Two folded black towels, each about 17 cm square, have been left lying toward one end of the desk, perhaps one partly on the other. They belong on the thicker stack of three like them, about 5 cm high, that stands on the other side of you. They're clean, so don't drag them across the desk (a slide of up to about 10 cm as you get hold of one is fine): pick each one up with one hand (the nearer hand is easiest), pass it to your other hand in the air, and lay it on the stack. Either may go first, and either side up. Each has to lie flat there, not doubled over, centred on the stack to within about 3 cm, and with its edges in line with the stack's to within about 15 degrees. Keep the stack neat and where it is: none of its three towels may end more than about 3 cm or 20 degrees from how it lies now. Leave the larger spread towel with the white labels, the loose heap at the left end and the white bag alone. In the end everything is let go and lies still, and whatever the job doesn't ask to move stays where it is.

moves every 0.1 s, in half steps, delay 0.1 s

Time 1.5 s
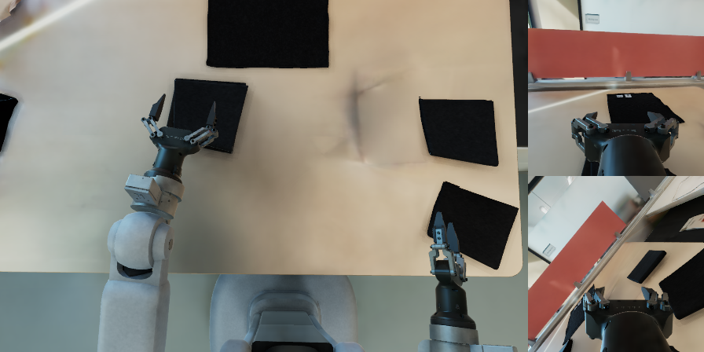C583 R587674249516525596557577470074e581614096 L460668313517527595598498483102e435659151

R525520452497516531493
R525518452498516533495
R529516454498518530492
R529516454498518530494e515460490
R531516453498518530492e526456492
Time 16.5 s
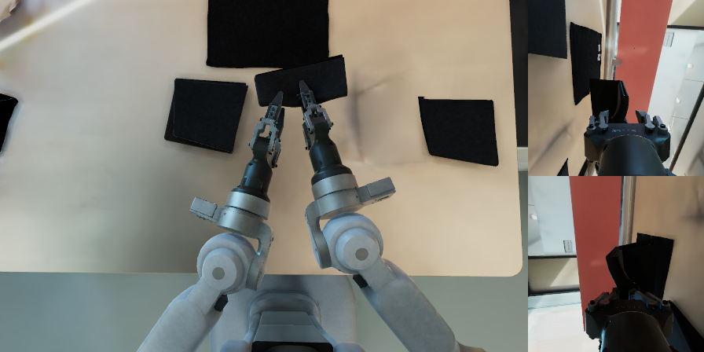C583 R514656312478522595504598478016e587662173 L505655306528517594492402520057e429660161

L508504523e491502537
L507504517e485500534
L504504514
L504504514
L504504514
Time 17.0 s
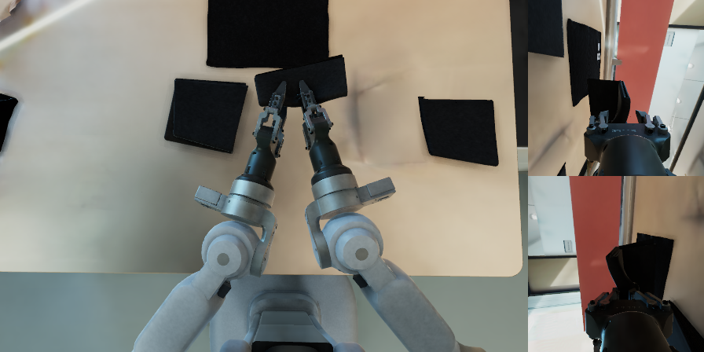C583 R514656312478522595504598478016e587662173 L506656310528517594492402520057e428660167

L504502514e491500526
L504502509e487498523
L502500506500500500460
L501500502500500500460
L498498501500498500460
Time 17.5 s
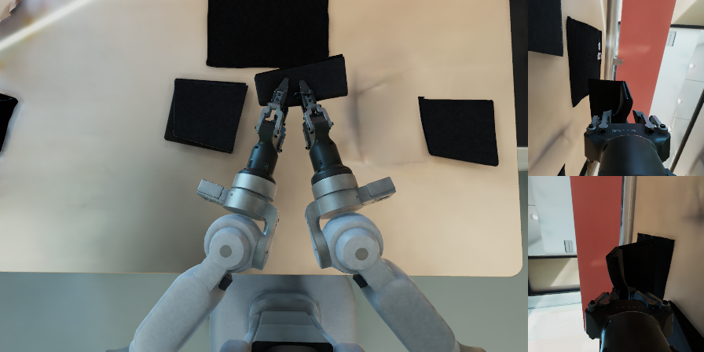C583 R514655313478521595503598479016e587662173 L507657312529518594492403521032e428660170

R501506497 L498492501502498499469
R501504497 L499490503503500501470
R501504497 L499490503503500501470
R501504497 L498492501
R499504498 L498494501
R499506498 L498494501
R499506498 L498494501
R499504498 L500496500
R499504498 L500496500
R499506498
R499506498
R499506498
R499506498
R499506498
R499506498
R499506498
R499506498 L500504500
R499508498 L502510499
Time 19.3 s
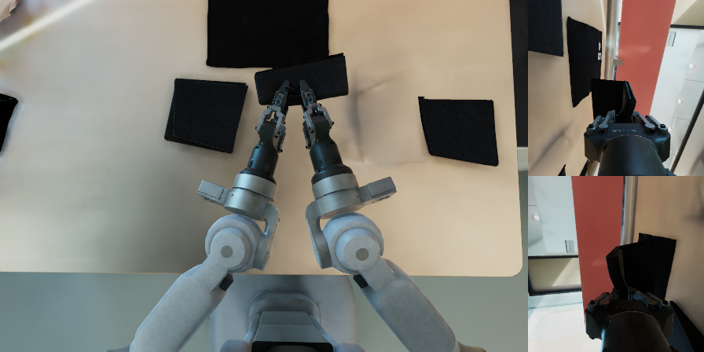C583 R514654313478521595503598480015e587662173 L507656312528517594492402520031e428660170

R499508498 L502514499
R500508500 L502512499
R500506500 L502510499
R500504500 L502510499
L502510499
L502508499
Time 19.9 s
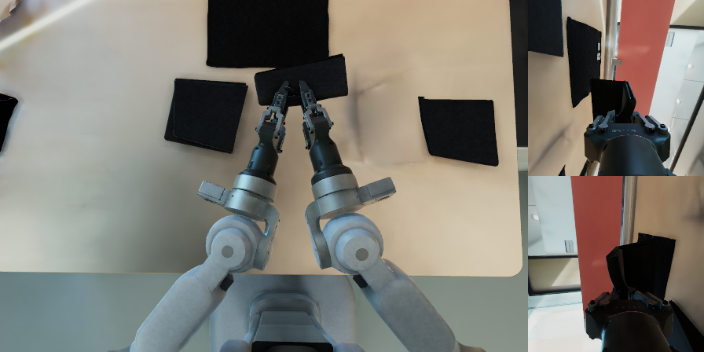C583 R514655312478521595503598479015e587662173 L507657312528516595492402519031e428660170

L502506499
L502506499
L502504499
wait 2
R500498500500500500514
R500498500500500500510
R500498500500500500507
hold
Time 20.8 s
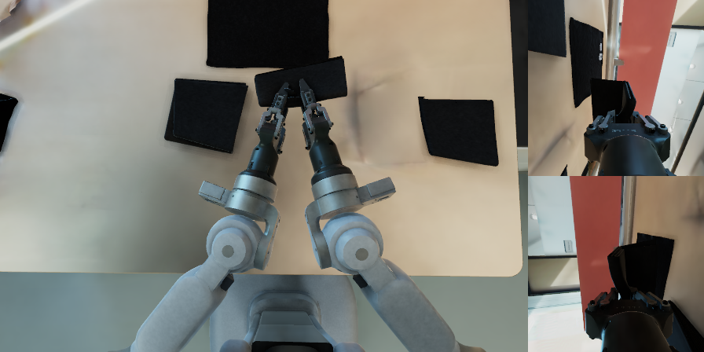C583 R514656312478522595504598479021e587662173 L507658312528517594493402520031e428660169

hold
hold
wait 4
R500500500500500500524
R500500500500500500524
R500504500500500500518
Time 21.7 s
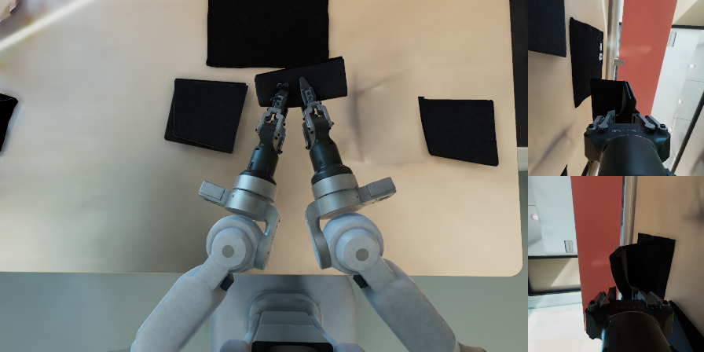C583 R514654313478521595503598480038e587662173 L507659312528518594493402521031e428660169

R499510498497500499507 L500494500
R499512498 L500494500
R501514497 L498494501
R501514497 L498494501
R499512498 L500496500
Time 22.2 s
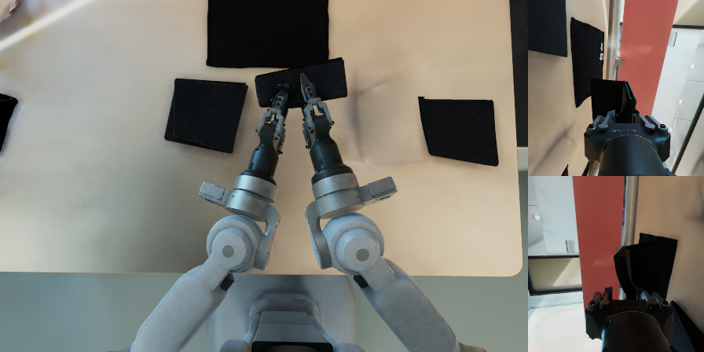C583 R514653313478520596503598480042e587662173 L507659312528518594493402520031e428660169

R499514498 L501496502
R501514497
R501514497
R501514497
R501516497
R501516497
R499516498
R499516498
R501516497
R501516497
R501516497
R501518497
R505518497497500499495
R511516495497500499495
R511516495
R514514496497500499492 L496502501
R517514496497500499493 L494502502
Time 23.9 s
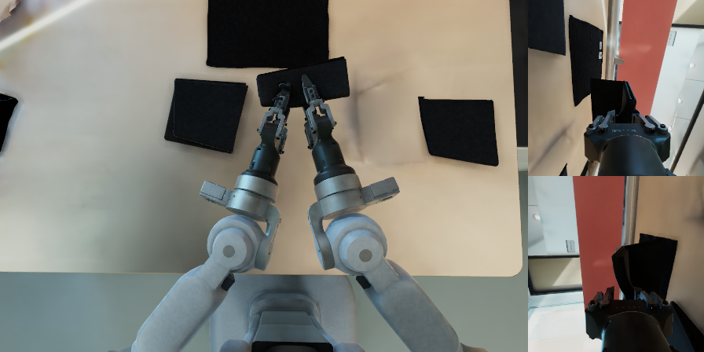C583 R515654312478520595503598480033e588661173 L508658312529517594492402520031e428660170

R517512496 L494504502
R513510498e513496501 L491506501
R512510499e511496502 L489506502
R510510501 L488506503
R510508501 L488506503
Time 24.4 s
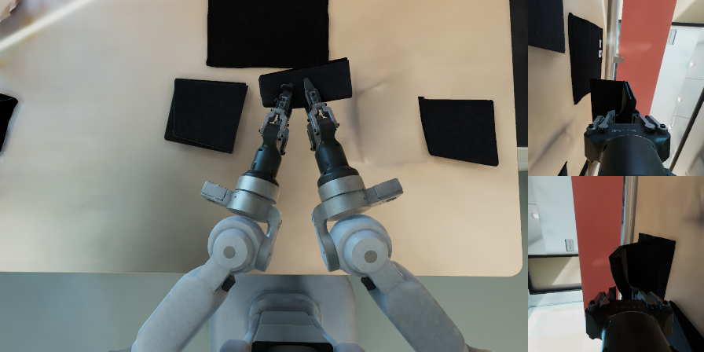C583 R516654312477521595503598479027e590661173 L509658311530517594492402520031e428660170

R510508501 L488506503
R510510501 L488506503
R508510502 L486506504
R508510502 L486506504
R510510501 L488506503
R510510501 L488506503
R510510501 L488506503
R510510501 L488506503
R510510501 L488506503
R511510502 L488506503498498501508
R513510501 L489506505
R516510502 L489506505
R518508502 L491506504
R518508502 L489506505498498501508
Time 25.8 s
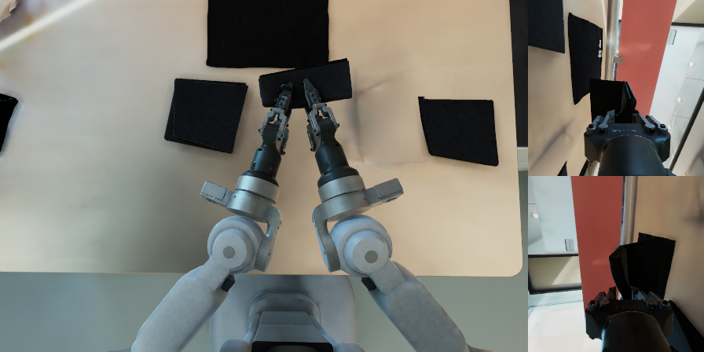C583 R515654311476521595503598479027e590661173 L509657311530517594492402520032e428660170

R521508503 L488506503e488496508
R519508504 L488506503e488496508
R519508504 L489506505
R519506504 L489506505
R519508504 L488508503
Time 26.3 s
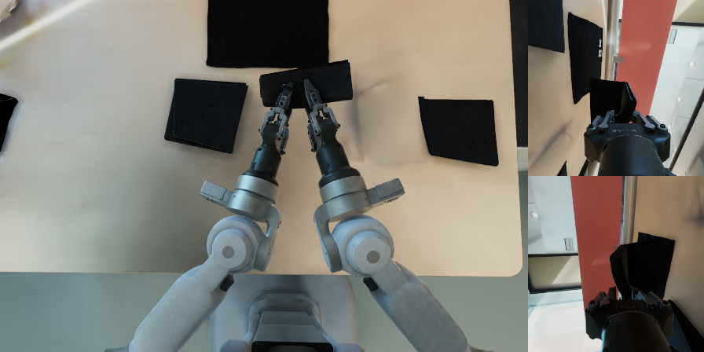C583 R516654311476521595503598479027e591660172 L509657311530517594492402520034e427660170

R519508504 L488508503
R519508504 L488508503
R518508505 L488508503
R518508505 L488508503
R518508505 L488508503
R518508505 L488508503
R518508505 L488508503
R518508505 L488508503
R518508505 L488508503
R518508505 L488508503
R518508505 L488508503
R518508505 L488508503
R518508505 L488508503
R518508505 L488508503
R518508505 L488508503498496501509
R518508505 L488508503
R519508504 L488510503
R519508504 L489510502
R518508505 L489510502
R518506505 L489512502499498503514
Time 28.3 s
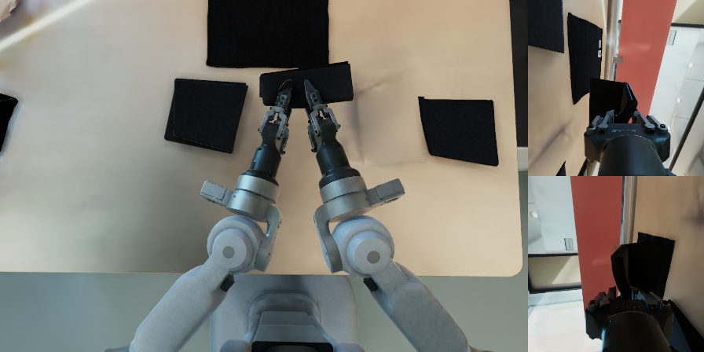C583 R516654311476521595503598479027e591660172 L509657311530517594491402520035e427660171

R518506505 L491512504
R518506505 L491516501497498502495
R511496505 L501520497497500502495
R505492504 L502516496497502502495
R504494502 L504514495498502501495
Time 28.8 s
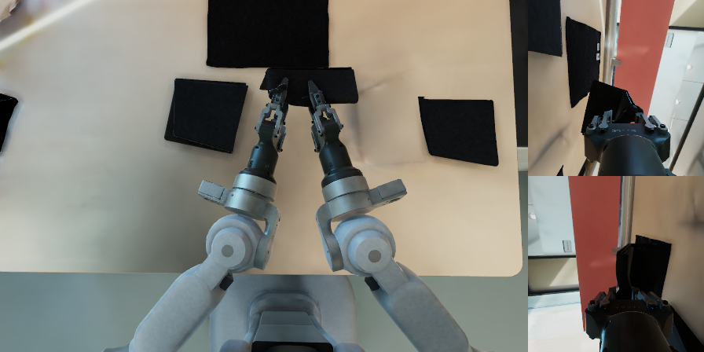C583 R518656311478522595504597478028e591660172 L507656312528516595492402519042e427660171

R501494502 L503508498497500499495
R501496502 L503506498497500499495
R498496501 L503502498500502500495
hold
hold
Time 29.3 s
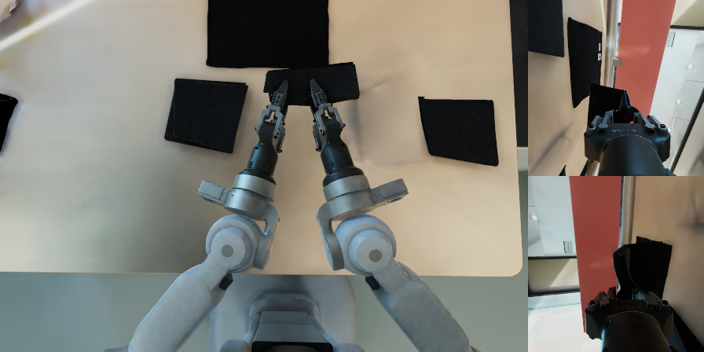C583 R519656312478522595504598478028e591660172 L507657312528517595492402519037e427660170

hold
hold
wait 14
L500500500500500500464
L500500500500500500464
L500498500500500500467
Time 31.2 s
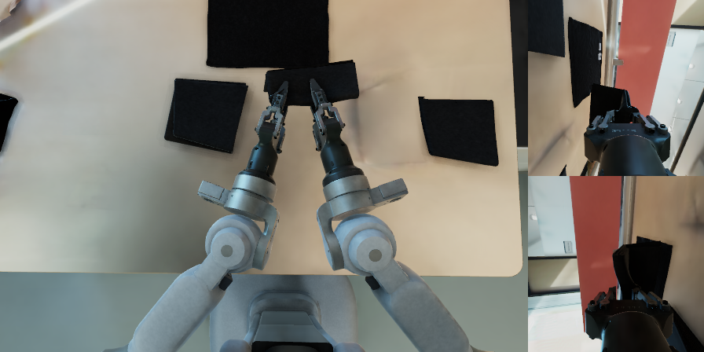C583 R518656312478522595504598478028e591660172 L507658312528517594492402520033e426660170

L501498502500500500468
L501498502500500500469
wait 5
R501500494
R502498489
R503498486
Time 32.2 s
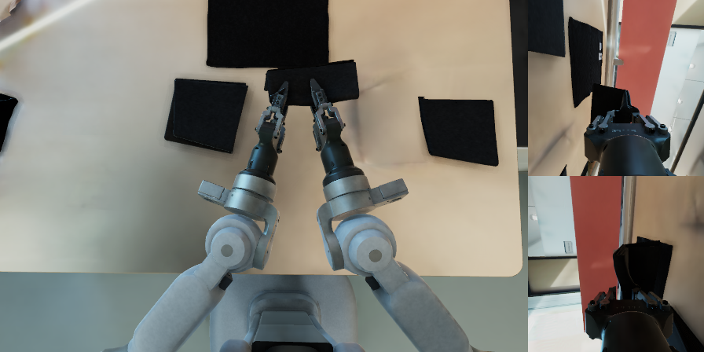C583 R519655311479522595504598479028e592660171 L508658312529517594492402520032e426660171

R502498484
R502498484
R502500484
R501502490 L494500502
R500504493 L494500502
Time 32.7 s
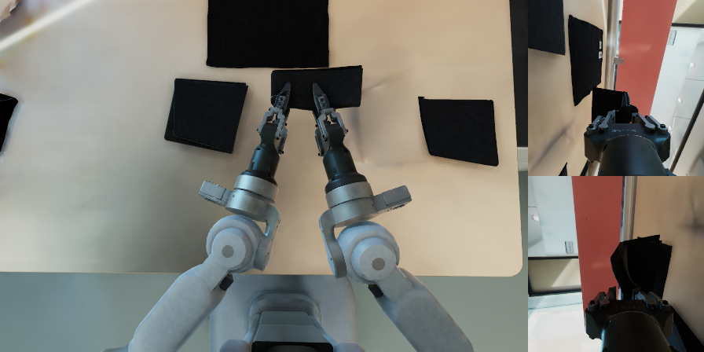C583 R519654309478521595504598479028e593660170 L508658311529517594492402520030e426660171

R499504496 L492500503
R499504496 L492500503
R499504496 L492500503
R499504496 L494500502
R501504497 L495500503
R501504497 L495500503
R499504498 L495500503
R499504498 L495500503
R499504498 L495500503
R499504498 L495498503
R499504498 L495498503
L495498503
L495498503
L497498502
R501510497499500498486 L497498502
R502516496499500498486 L497498502
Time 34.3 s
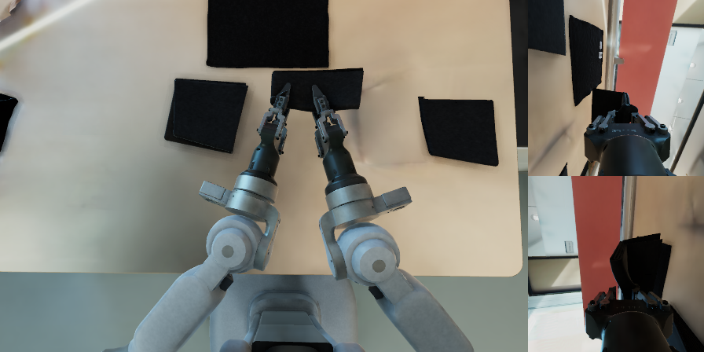C583 R519655308478522595504598479025e593660169 L508658311529517594492402520029e426660170

R501512497498500501476 L497498502
R502506499498500501483 L495500503
R502504499500500500486 L497500502
R502504499500500500486 L497498502
R503504501500500500486 L497498502
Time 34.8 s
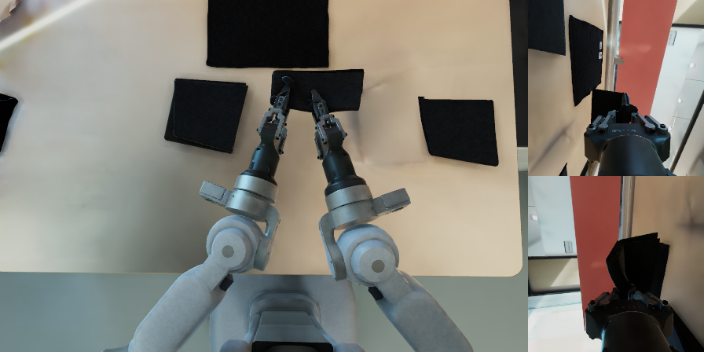C583 R519656308478522595503598479015e593660168 L508658311529517594492402520029e427660170

L497500502500498500518
L497500502500498500518
R503504501 L497498502500500500515
R505498504 L503502498500502500505
R505496504 L502504496
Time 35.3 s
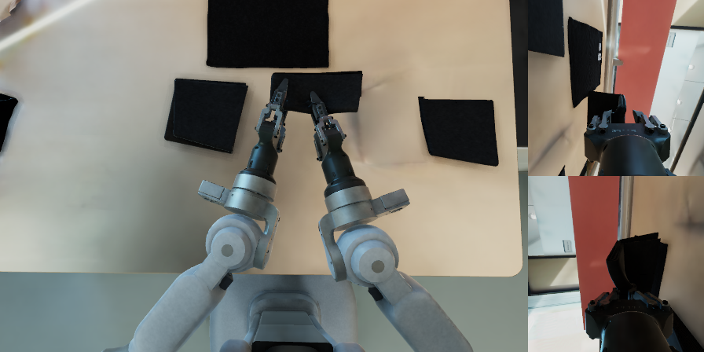C583 R519657307477522595503597478015e593659168 L507657312528517594492402520045e427660170

R502496503 L502504496
R502496503 L503504498
R502496503 L496498479
L490496461
L493496471
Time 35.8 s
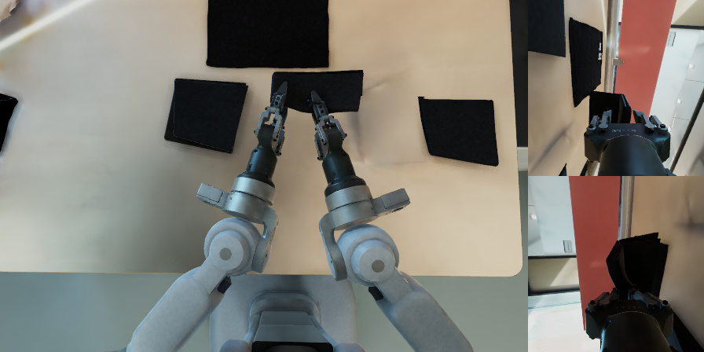C583 R519656308478522595504598478015e593659168 L507657309529517594492402520046e425659169

L494492477
L491492472
L492494470
L496494483
L497494488e508500480
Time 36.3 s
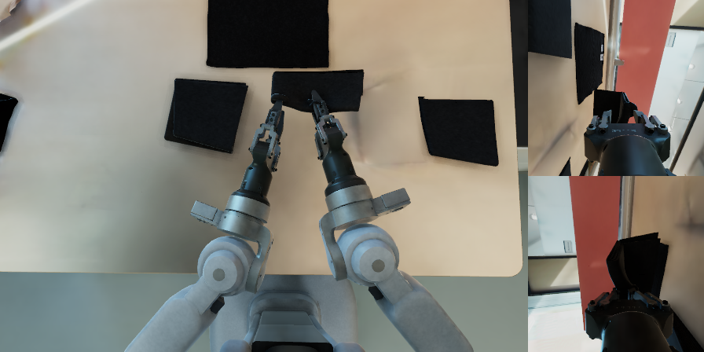C583 R519656308478522595504598478015e593660168 L505656302529517594491402520046e422657162

L496494486e508500476
L494496484
L496494486
L494496487
L494496487
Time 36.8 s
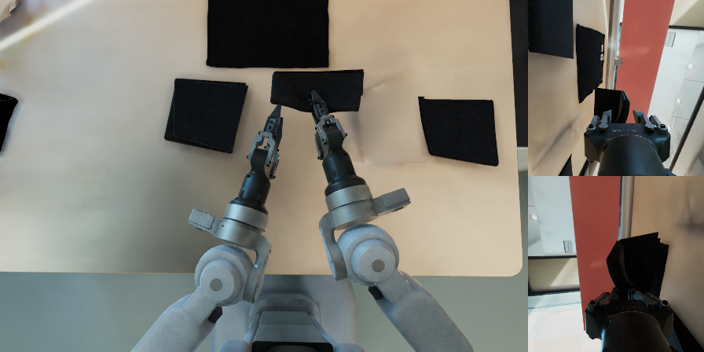C583 R519656308478522595504598478015e593660168 L504655299529517594492402520046e422657158

L494496492
L497496495
Le507502493
Le508502494
hold
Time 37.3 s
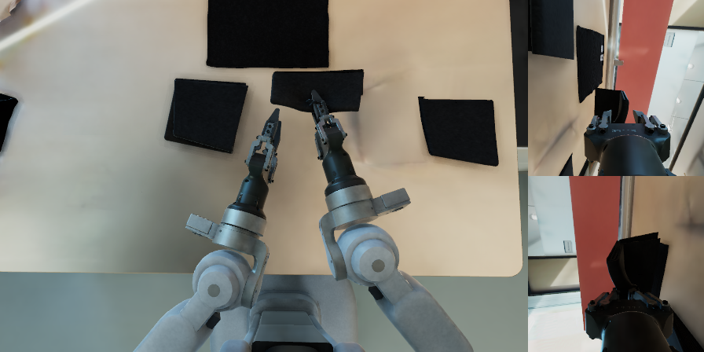C583 R519656308478522595504598478015e593660168 L503655298529517594492402520046e422656157

hold
hold
L511494502498500504493
L523490502497502507493
L530480502499504506488
L529482500497504507492
